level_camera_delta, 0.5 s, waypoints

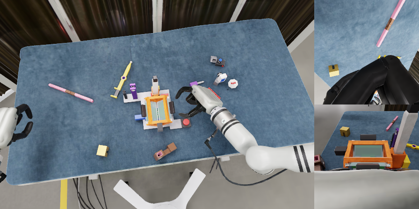R 78 655 245, -90 42 -13, -14 0 99, 55, tips -21 89 119, -35 134 137, -30 86 77, -42 86 60, -61 81 54. L -377 581 172, 41 83 37, -3 -39 92, 9, tips 7 96 104, 32 108 137, 31 83 84, 45 84 67, 61 81 58. Camera 760, 0 93 36, 100 0 0

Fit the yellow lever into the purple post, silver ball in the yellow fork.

R516492502500501500508t500501499i500500500r500500500 L500500500500500500506t500500499i500499500
